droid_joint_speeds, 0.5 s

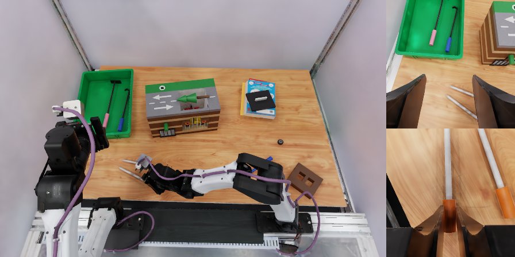R joints 77 118 67 14 8 12, 136 194 31, 32 74 -59, 89 -45 -8, 16. L joints 3 34 64 -52 -6 -4, 198 328 323, 92 14 -36, 17 -99 4, 56. Camera -164 19 960, 51 1 -86, 2 -100 0

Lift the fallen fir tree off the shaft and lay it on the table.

[0.01, -0.73, -0.28, -0.21, -0.04, -0.03, 1.00, -0.21, 0.68, 0.05, 0.41, 0.75, 0.51, 0.38]
